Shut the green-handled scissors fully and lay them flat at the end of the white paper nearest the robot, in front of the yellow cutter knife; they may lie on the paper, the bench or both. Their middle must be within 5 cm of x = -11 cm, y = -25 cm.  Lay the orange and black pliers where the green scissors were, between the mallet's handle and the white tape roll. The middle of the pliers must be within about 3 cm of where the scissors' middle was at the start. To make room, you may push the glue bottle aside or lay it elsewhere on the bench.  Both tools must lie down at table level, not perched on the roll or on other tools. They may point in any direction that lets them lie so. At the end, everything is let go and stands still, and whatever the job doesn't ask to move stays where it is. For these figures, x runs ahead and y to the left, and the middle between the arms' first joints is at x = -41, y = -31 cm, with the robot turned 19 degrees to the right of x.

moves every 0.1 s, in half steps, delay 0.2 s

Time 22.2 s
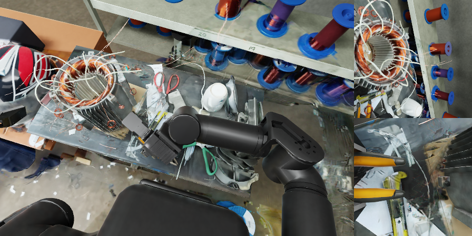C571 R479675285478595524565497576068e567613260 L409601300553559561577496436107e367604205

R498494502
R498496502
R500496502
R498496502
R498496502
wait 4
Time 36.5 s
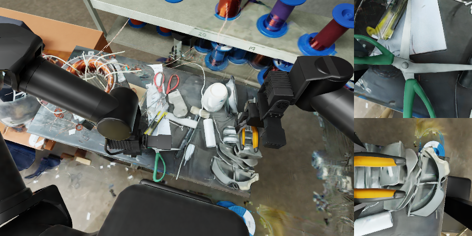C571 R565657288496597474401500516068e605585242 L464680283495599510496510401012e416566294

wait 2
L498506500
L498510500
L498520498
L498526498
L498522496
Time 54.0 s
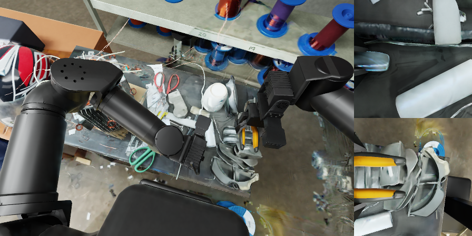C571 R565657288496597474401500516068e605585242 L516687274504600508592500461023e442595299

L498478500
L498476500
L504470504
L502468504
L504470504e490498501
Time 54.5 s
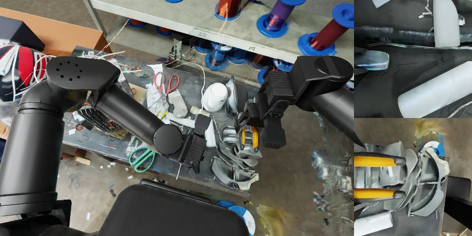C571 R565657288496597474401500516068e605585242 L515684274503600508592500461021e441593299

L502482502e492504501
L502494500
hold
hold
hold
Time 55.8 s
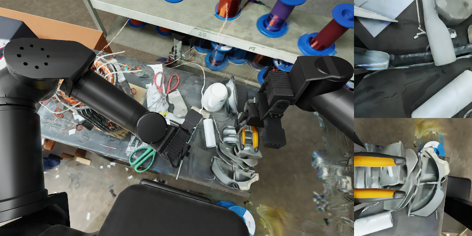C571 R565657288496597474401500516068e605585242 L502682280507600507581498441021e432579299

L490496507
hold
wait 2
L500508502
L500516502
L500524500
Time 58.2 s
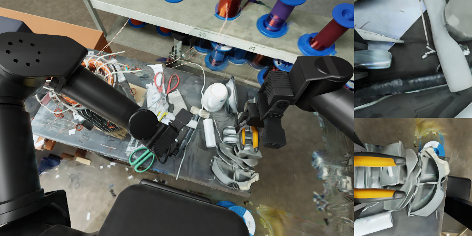C571 R565657288496597474401500516068e605585242 L494685282505600507578500438033e430574298

L502472504
L500484504
L500492502
L500496502
hold
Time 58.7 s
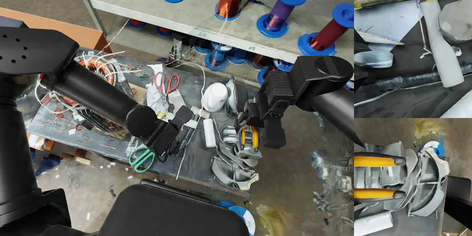C571 R565657288496597474401500516068e605585242 L494680282505600507578500438033e426570297

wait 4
L490488501498502500500e486492495
L464462503498506502500e455474485
L438432501498510502500e422456472
L423412496498512502500e400450455
L423408490498514500500e396456446
L437422487500514498500e412468449
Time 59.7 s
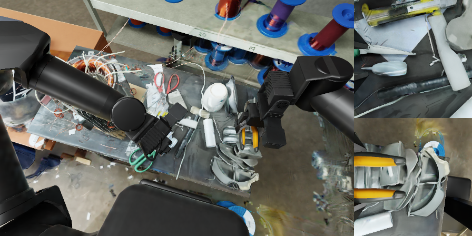C571 R565657288496597474401500516068e605585242 L483669281503600504573501432033e416565293

L461450491502510498500e441482462
L486480497e477494484
L496496500
hold
hold
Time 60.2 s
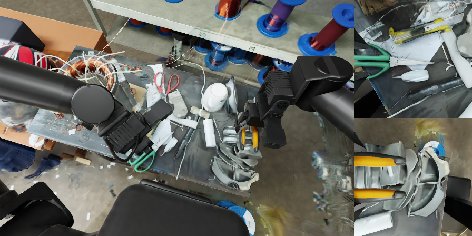C571 R565657288496597474401500516068e605585242 L475658279504600504568500427033e402560285

hold
R485504493
R471508486502500498490
R450512476506498496490
R440512470506498496490
R438510471506498498490
R440512472506498498490
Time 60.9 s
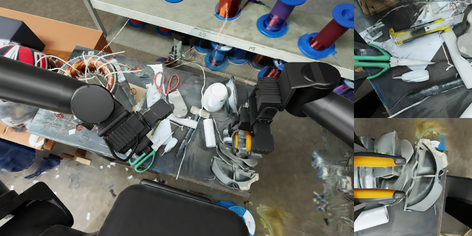C571 R556660284499597477401503516068e605585241 L474658279504600504568500427033e402560285

R436512471506498498490
R433514469506498498490
R433514467506496498490
R433514467506496496490e485524515
R433514467506496496490e481526519
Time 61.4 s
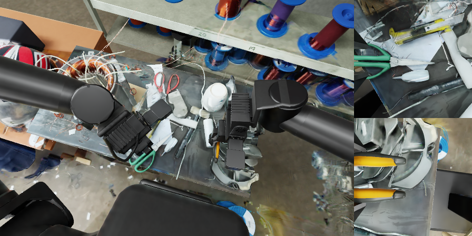C571 R541664277502598483401505516068e603586243 L474658279504600504568500427033e402560285

R431522467506498498490
R436528471506498498490
R452522478
R469536488
R476552502
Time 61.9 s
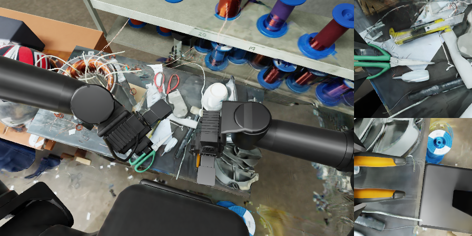C571 R525669271506599488401508515068e598591248 L474658279504600504568500427033e402560285

R484560501
R490552501
R496532500
R498526500e494524500
R500528504e494526498
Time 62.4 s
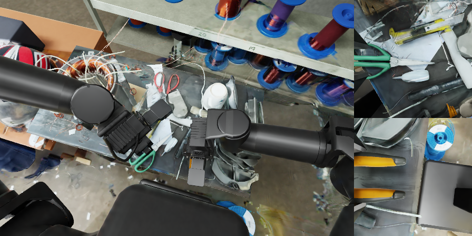C571 R522680272506599488401508515068e593596251 L474658279504600504568500427033e402560285

R500526502
R500520504
R500518504
R500516504
R500510502
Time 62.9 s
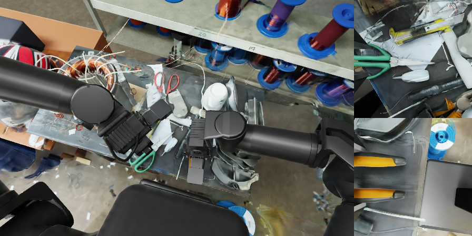C571 R522685273506599488401507515068e592600251 L474658279504600504568500427033e402560285

R500508502
R500510504
R500510506
R500508504
R500508504
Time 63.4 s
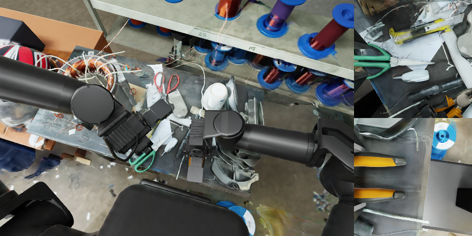C571 R522687274506599488401507515068e591601252 L474658279504600504568500427033e402560285

R500506502
hold
hold
hold
R500500500500500498514
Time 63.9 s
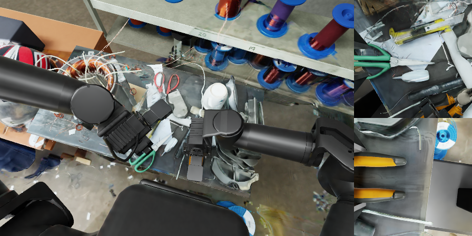C571 R522688275506599488401507515068e591601252 L474658279504600504568500427033e402560285

R500500500500500498510
R500500500500500500508
hold
hold
hold
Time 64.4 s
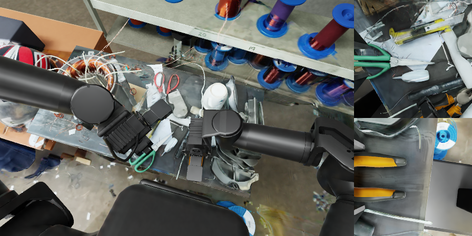C571 R522688275506599488401508514076e591601252 L474658279504600504568500427033e402560285

hold
R500492498
R502482498
R502462498
R500448498
R510434501
R522428504
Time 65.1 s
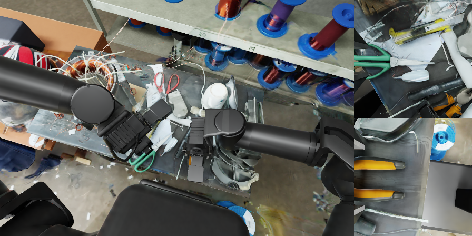C571 R522682274506599487401508515076e593598251 L474658279504600504568500427033e402560285

R545420515502500500505
R559418518502500500505
R566418521504500500506e543462463
R564422521
R547444514
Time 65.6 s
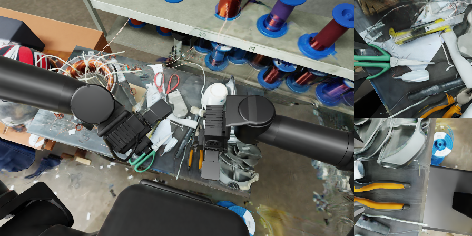C571 R532665276506599487401508514081e600590247 L474658279504600504568500427033e402560285

R533462514
R514482505
R504492504
hold
hold
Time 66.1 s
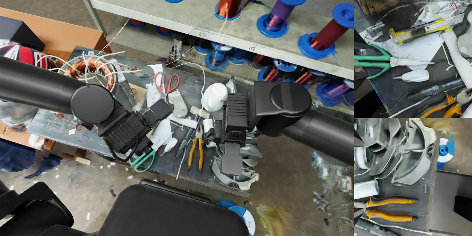C571 R540655278506599488401507514083e605585241 L474658279504600504568500427033e402560285

hold
hold
hold
hold
hold
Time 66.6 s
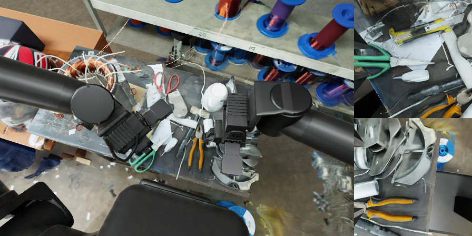C571 R541655278506599488401508514083e605585241 L474658279504600504568500427033e402560285

hold
hold
hold
hold
hold
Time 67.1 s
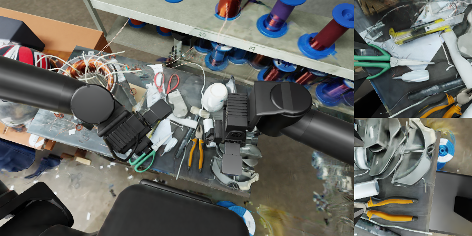C571 R541655278506599488401508514083e605585241 L474658279504600504568500427033e402560285

done
